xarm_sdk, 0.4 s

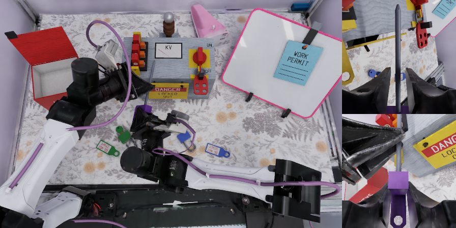R 255 95 216, 99 3 -13, -7 -76 -64, 22. L 324 87 233, 55 -72 -43, -23 -62 75, 19. Camera 22 27 893, 31 -1 -95, -3 -100 0
right.set_servo_cartesian([254.6, 95.3, 216.3, -101.7, -48.9, -79.5])
right.set_gripper_position(211)
left.set_servo_cartesian([323.6, 87.1, 232.6, 119.6, -30.5, 21.5])
left.set_gripper_position(187)

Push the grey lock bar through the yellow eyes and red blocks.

right.set_servo_cartesian([254.6, 95.3, 216.4, -101.6, -48.7, -79.6])
right.set_gripper_position(97)
left.set_servo_cartesian([316.0, 96.0, 237.8, 119.6, -30.5, 21.4])
left.set_gripper_position(200)
